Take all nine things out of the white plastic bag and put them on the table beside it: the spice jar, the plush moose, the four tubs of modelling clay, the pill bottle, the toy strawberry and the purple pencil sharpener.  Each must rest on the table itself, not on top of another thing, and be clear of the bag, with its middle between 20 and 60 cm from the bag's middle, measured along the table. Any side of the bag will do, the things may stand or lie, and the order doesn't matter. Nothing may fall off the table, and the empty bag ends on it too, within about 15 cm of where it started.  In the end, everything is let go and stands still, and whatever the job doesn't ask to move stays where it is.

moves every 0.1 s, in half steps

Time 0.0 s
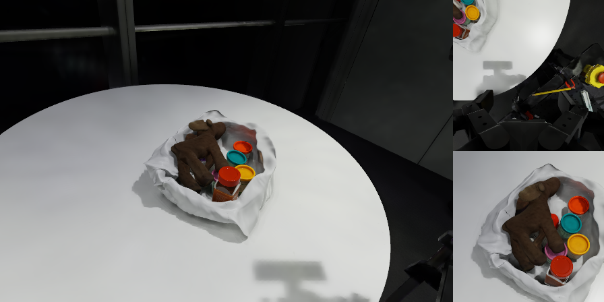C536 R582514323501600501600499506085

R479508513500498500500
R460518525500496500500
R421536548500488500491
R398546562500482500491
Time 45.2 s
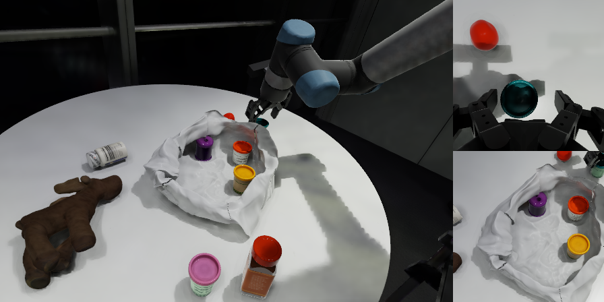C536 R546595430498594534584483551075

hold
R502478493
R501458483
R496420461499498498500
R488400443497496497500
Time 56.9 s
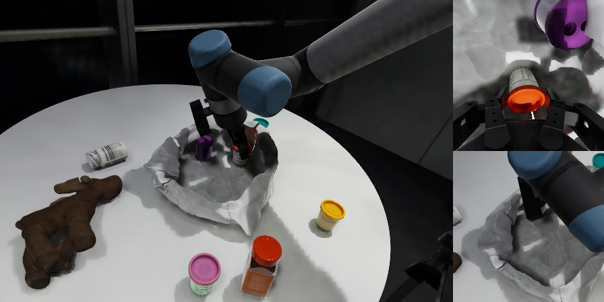C536 R528596391536589528471482594048

R501500497500500500460
R501500497500500500460
R494488496500500500460
R487474492
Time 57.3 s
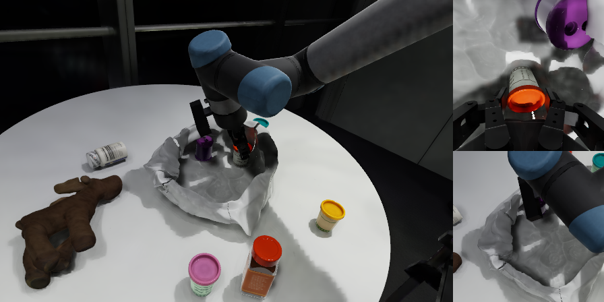C536 R528596391536589527471483594048

R487450494
R491434497
R494396500501496502490
R494368502501494502490
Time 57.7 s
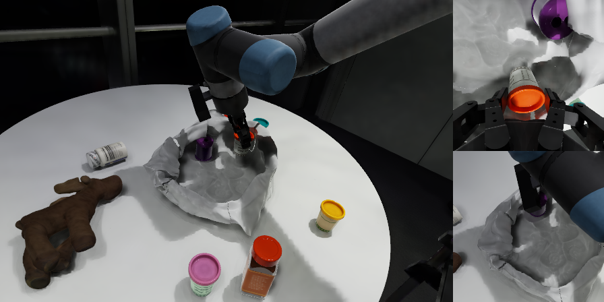C536 R527584390536589527471483594048

R478352522503478501490
R461356542503464501490
R431392579503448501490
R414424599501442502490
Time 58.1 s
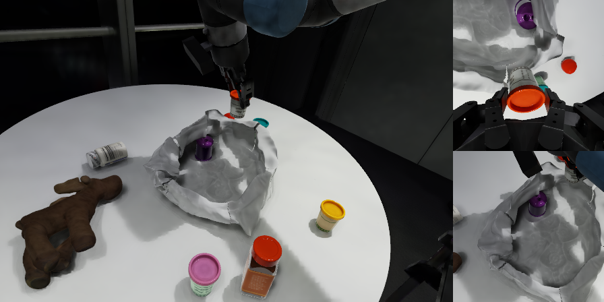C536 R520562399528589535450483585048

R403470615500436500490
R401490618500434500490
R403518615500434500490
R404532615501436502490
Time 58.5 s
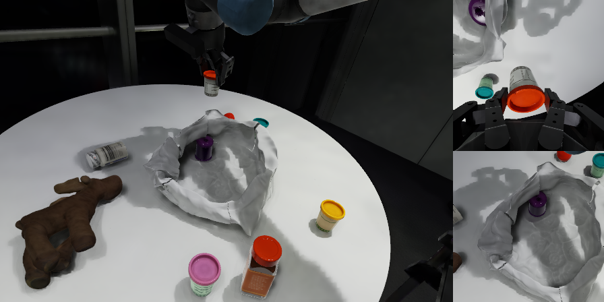C536 R502562420512589543420483558048

R417568600501440502490
R426592589500446500490
R449620558500460500490
R467630540500474500490
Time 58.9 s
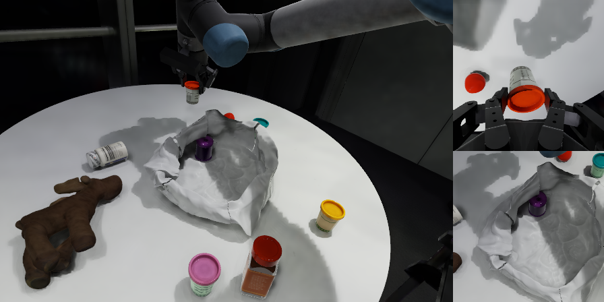C536 R490579434498589545406483531048

R488618514501488502490
R494594508
R498554501
R498536501
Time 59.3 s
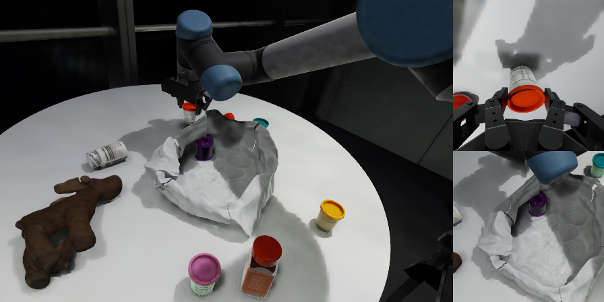C536 R489595435496589545406482527048

R498512501500500500528
R498506501500500500528
R498500501500500500528
R498500501500500500522
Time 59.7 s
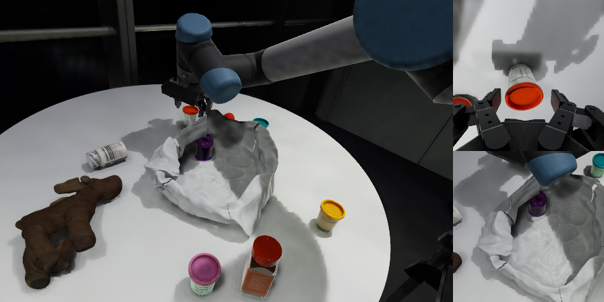C536 R489596435496589545406482527071

R498500501500500500509
hold
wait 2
R501478489
R503458478
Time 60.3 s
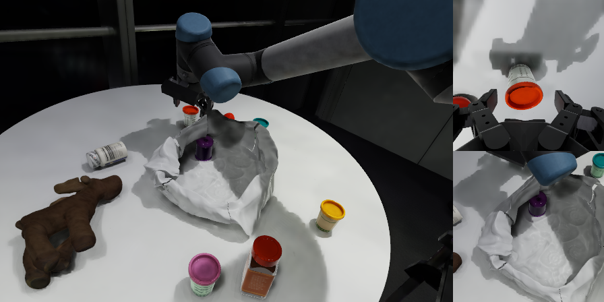C536 R489594435496589545406482528075

R504416455
R504388442500498500500
R512372420499476496500
R517374410497454490500
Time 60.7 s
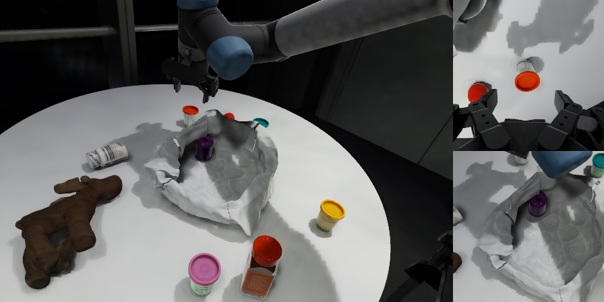C536 R491577424495590543403484521075

R532396391495430485492
R542412383495422485492
R558448372493414483489
R566466372493414483500
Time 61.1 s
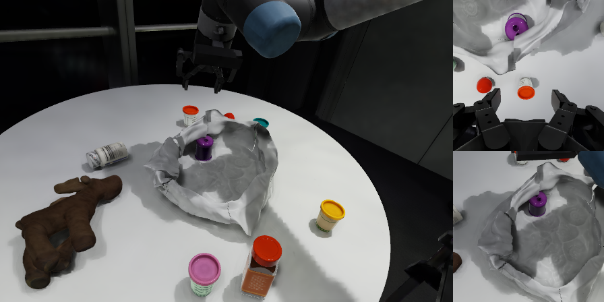C536 R500564403485593534404494473066

R562520386493422483493
R554552401496430487500
R521596455498456492500
R497612497499474496500
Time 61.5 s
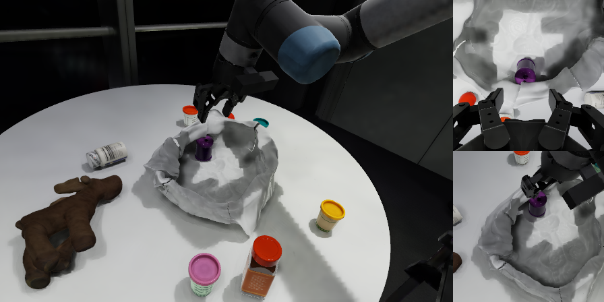C536 R507576388481595524421500439060

R479600526500494500500
R485576519
R493534511
R497514505
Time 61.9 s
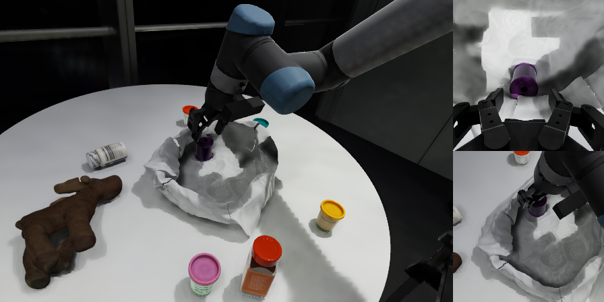C536 R505589391481595524422500437060

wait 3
R501502504
R504506507
R502512508
R500516506
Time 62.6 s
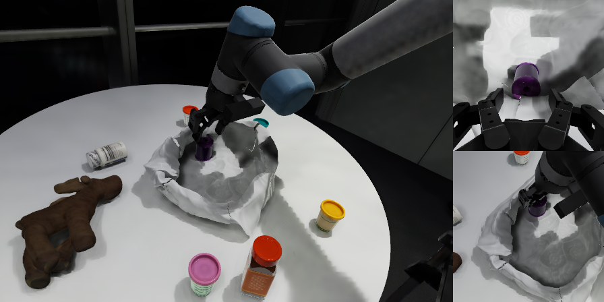C536 R505590392480595524422500437060

R497518505
R497518505
R497518505
R497520505
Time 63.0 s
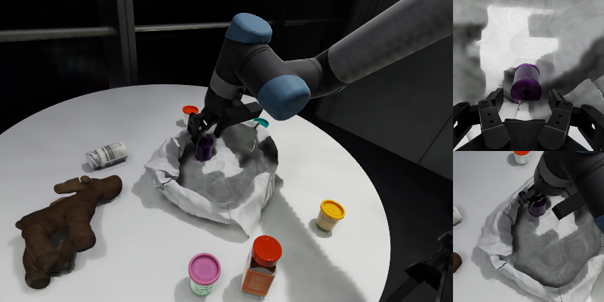C536 R504592393480595524422500437060

R497520503
R497518503
R497518503
R496518506
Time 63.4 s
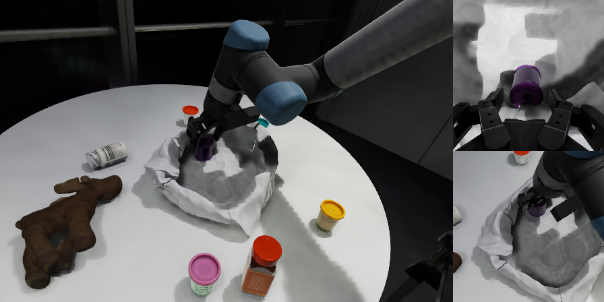C536 R504595394480595524422500437060

R497514503500500500460
R499508503500500500460
R500502500500500500460
R499502498500500500460
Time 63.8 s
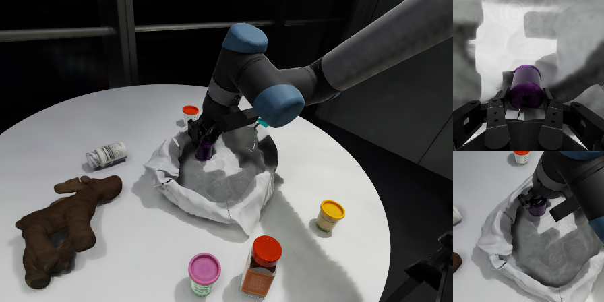C536 R504596394480595524422500437043

R499504498499500498460
R499504498499500498460
R499504498500500500460
R501502497
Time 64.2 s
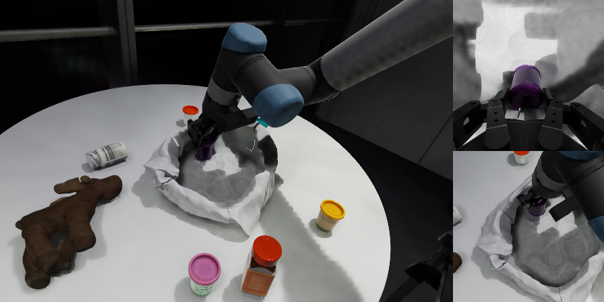C536 R503596394480595524422500437043

R501502497
R501502497
R501502497
R508496487
R515488476
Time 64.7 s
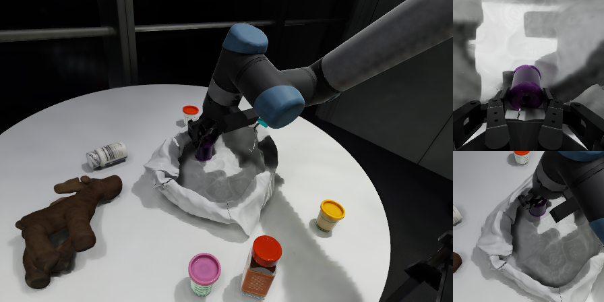C536 R504596393480595524422500437043

R514472477
R506456487
R501426496
R499404496
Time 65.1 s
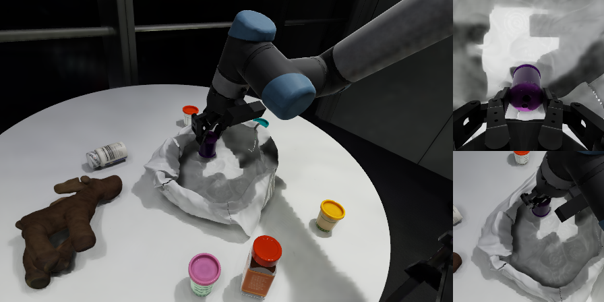C536 R506588391481595524422500437043

R497372499
R496356501
R484346509
R473350519
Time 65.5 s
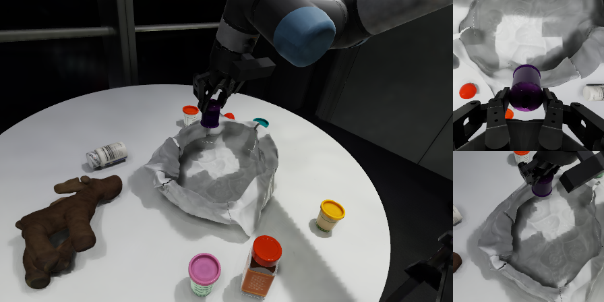C536 R505565392481595524422500437043

R435388546
R410426567
R387486580
R387518580
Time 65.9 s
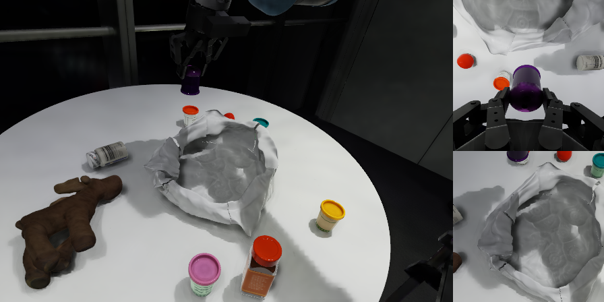C536 R489555404480595524422500437043

R392556575
R397570571
R414594559
R424610552
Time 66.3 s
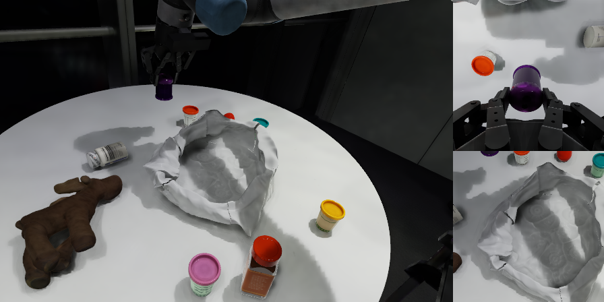C536 R472569416480595524422500437043

R448626535
R462630525
R482610508
R488586502
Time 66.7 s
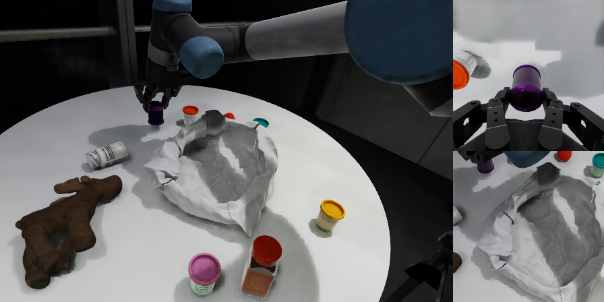C536 R466590421480595524422500437043

R495548497
R497532499
R497512499500500500522
R497506497500500500522
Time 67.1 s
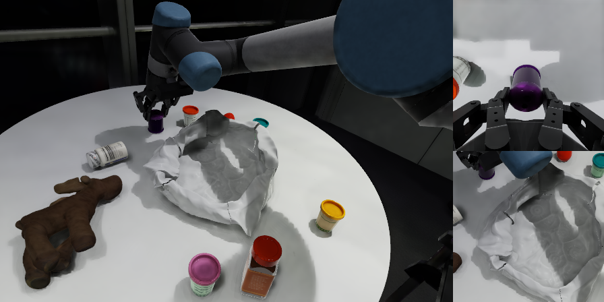C536 R466596421480595524422500437046

R497500497500500500522
R499500498500500500516
hold
hold
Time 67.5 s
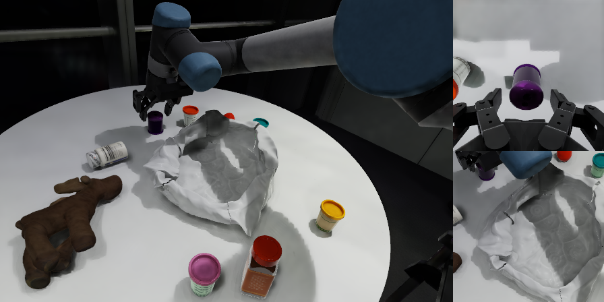C536 R466596421480595524422500437065

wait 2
R503480495
R507460489
R513418483500500500506
R515390482500500500506
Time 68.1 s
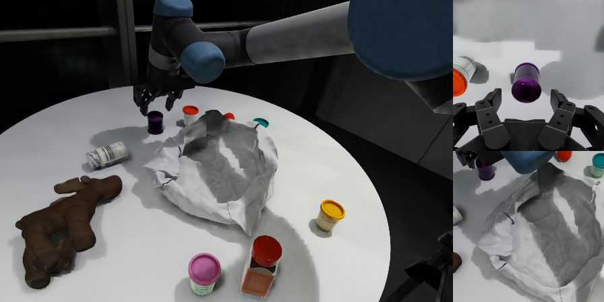C536 R467588419480595524422500437067

R509368489500500500516
R503370495500500500511
R500394500501500502514
R500418500501500502505
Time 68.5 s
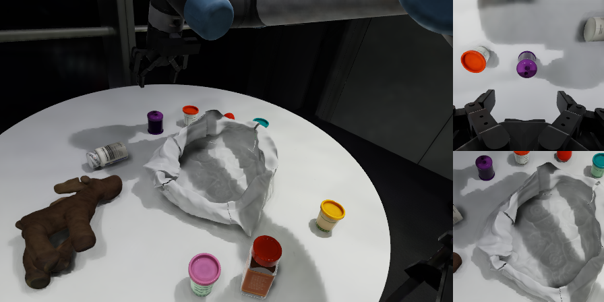C536 R468569417480595523422499437083

R500454500
R501474502
R501488502
R501488502
R501490502
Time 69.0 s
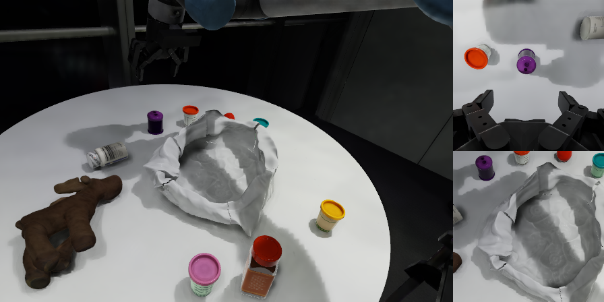C536 R468565417480595523422499437085

R501490502
R501494502
R501496502
R501496502
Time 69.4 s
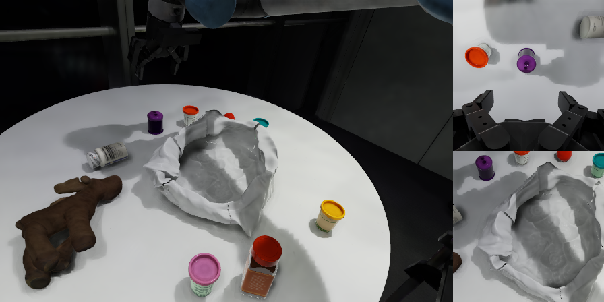C536 R468564417480595524422499437085

hold
hold
hold
hold
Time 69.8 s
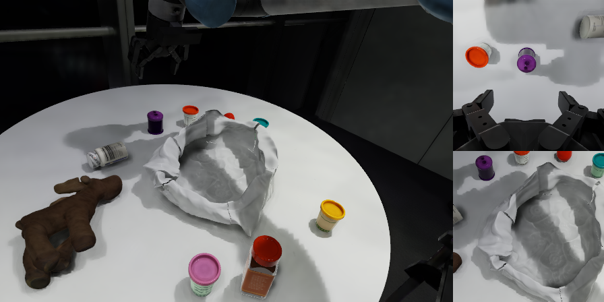C536 R468564417480595524422499437085

hold
hold
hold
hold
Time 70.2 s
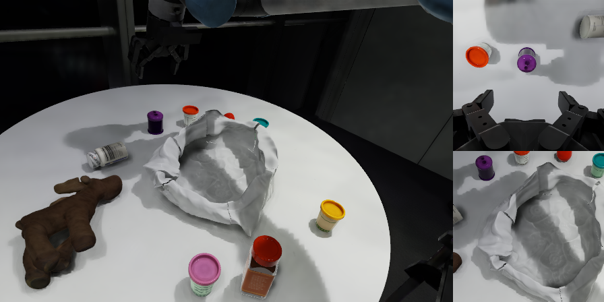C536 R468564417480595524422499437085

hold
hold
hold
hold
